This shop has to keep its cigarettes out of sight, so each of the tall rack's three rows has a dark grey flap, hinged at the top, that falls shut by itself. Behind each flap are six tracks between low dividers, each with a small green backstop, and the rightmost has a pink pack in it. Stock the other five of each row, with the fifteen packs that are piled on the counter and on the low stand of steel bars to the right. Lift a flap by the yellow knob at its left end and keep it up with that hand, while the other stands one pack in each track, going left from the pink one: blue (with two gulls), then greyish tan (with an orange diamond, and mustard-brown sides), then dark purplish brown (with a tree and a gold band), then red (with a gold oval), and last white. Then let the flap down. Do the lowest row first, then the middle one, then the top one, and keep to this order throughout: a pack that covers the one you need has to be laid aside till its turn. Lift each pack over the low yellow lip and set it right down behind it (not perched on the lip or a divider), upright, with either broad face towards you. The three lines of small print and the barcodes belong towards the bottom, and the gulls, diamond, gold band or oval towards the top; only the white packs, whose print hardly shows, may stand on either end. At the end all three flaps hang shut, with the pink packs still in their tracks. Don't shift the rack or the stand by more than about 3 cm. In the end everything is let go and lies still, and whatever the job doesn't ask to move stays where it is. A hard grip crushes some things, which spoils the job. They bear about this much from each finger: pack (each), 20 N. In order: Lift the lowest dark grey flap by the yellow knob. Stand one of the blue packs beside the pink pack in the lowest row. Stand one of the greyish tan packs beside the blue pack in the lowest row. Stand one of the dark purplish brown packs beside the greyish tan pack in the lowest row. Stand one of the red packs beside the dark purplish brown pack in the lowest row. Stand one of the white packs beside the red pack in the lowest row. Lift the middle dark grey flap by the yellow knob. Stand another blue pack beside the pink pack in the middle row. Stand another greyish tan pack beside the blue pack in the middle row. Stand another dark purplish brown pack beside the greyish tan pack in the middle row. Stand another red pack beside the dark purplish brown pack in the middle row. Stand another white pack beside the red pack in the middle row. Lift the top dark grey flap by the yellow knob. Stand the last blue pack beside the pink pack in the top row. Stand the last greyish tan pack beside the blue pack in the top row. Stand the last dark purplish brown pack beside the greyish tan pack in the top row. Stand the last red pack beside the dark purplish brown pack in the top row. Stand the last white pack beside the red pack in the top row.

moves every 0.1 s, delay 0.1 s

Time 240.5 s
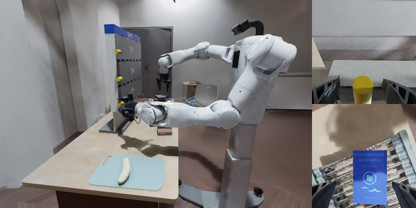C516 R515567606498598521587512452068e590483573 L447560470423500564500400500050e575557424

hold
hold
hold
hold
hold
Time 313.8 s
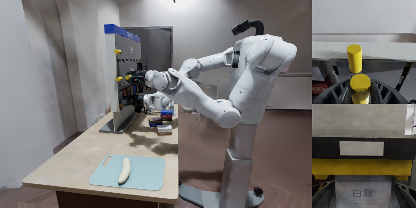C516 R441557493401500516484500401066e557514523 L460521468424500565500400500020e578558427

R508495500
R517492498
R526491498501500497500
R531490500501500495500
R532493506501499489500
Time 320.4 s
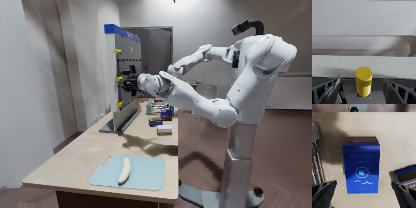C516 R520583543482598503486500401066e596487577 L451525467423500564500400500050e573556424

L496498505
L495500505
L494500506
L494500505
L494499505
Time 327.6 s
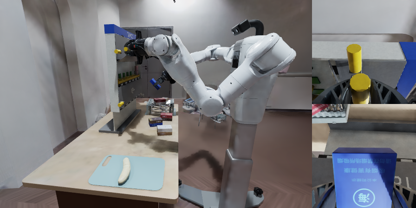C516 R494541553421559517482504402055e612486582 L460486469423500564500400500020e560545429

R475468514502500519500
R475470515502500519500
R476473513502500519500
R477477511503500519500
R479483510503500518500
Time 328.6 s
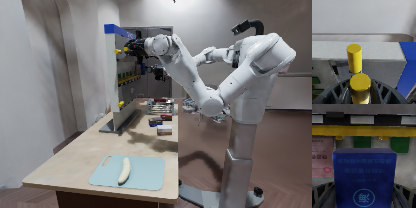C516 R472515563402495516483500401056e604491580 L460486469423500564500400500020e560545429

R493501502501500501500
R493499502e495506498
R493499502500500501500e495506498
R494500502
R496500501
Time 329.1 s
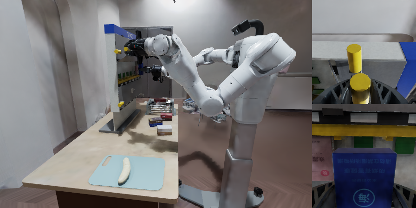C516 R468515564402492516484500401056e601493579 L460486469423500564500400500020e560545429

hold
hold
hold
R493501501500500501500
R486501502
R481501503
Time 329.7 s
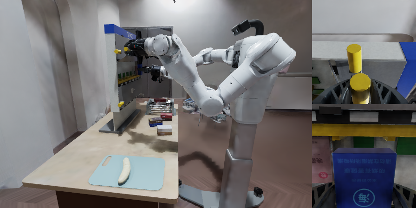C516 R466515565402492516484500401056e599493579 L460486469423500564500400500020e560545429

R478500504
R479500504
R481500503
R485500503
R488501502
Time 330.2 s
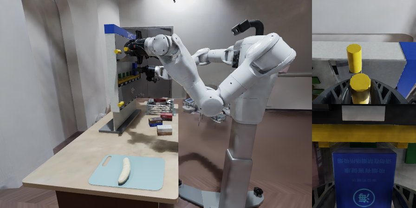C516 R456515566402491516484500401056e591494575 L460486469423500564500400500020e560545429

R492503502
R495504501
R498507501
R499509500
R500507500
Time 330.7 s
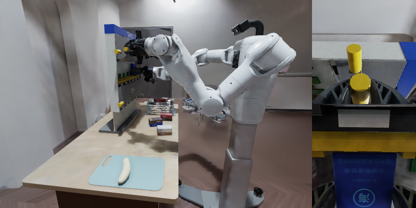C516 R453517567402491516484500401056e588495573 L460486469423500564500400500020e560545429

R500506500
R500507500
R500509500
R500507500
R500506500
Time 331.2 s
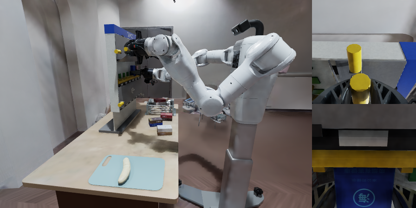C516 R453520567402491516484500401056e587496573 L460486469423500564500400500020e560545429

R500506500
R500505500
R501502500
hold
hold
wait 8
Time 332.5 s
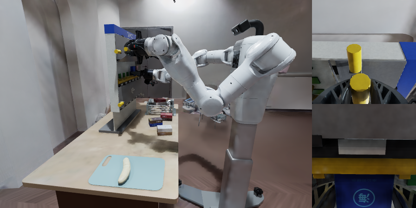C516 R453521567402491516484500401056e587497573 L460486469423500564500400500020e560545429

R500501501500501500514
R500501500500501500512
R499500499500500500508
R499498498
R509498497
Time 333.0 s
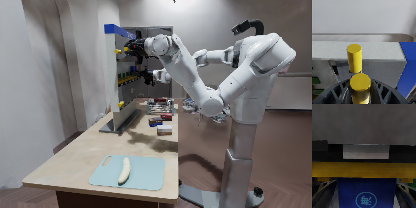C516 R453522567402492517483500401066e588497573 L460486469423500564500400500020e560545429

R519498495
R526500499501499497500
R527502500503497494500
R522502504505495490500
R517503504506494486500
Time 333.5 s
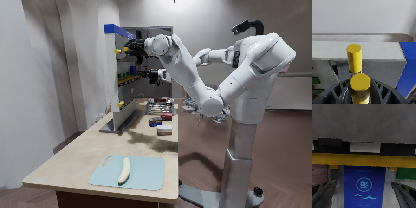C516 R462523565401496514486503401066e595495577 L460486469423500564500400500020e560545429

R515501507506494485500
R515502507506493486500
R516503509507493486500
R517504510508494485500
R517505511507494486500
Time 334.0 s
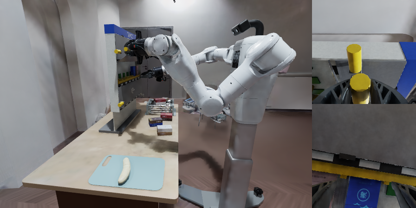C516 R471529568404527501504518402066e608490581 L460486469423500564500400500020e560545429

R518506511507493486500
R519509513507494485500
R519508514507494485500
R519509515507494486500
R519510516508494486500
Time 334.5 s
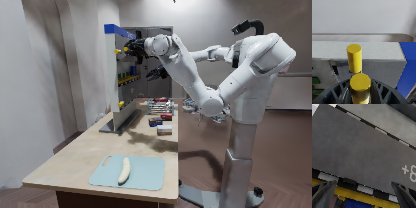C516 R480534571414552495522526406066e614487582 L460486469423500564500400500020e560545429

R519513516508493485500
R518513517507493485500
R518515517507494485500e494499499
R518516517508494485500e492499498
R517518516507493485500
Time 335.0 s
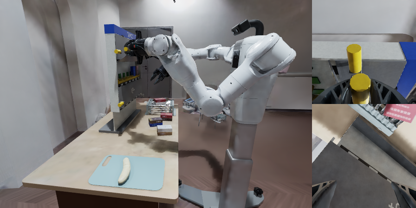C516 R492544580436576494544530415066e613485582 L460486469423500564500400500020e560545429

R517519517508493485500
R516518518508493485500
R516518517508493485500
R514518518509493485500
R514518517508492485500
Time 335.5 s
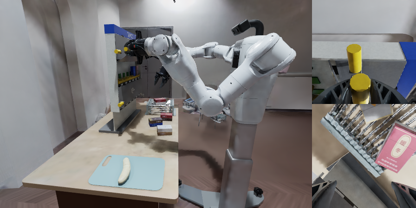C516 R502554588461592498563525426066e605482579 L460486469423500564500400500020e560545429

R513518517508492485500
R513519517509493484500
R512519515509493484500
R511518514508492484500
R510516514508492484500
